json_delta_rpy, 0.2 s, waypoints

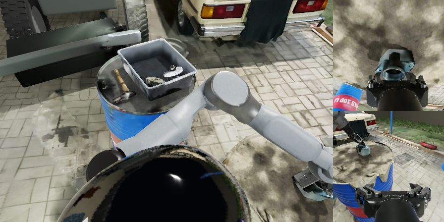R 297 -474 168, 77 30 -57, 36 -93 -1, 102. L 646 -91 81, 48 -12 -87, 26 97 1, 68. Camera -20 -39 866, 37 54 -75, 83 -56 0

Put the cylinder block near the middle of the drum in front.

{"left": {"position": {"x": 1.9, "y": -1.3, "z": 1.3}, "rotation": {"roll": -0.4, "pitch": -0.1, "yaw": 0.1}, "grip": 0.27}}
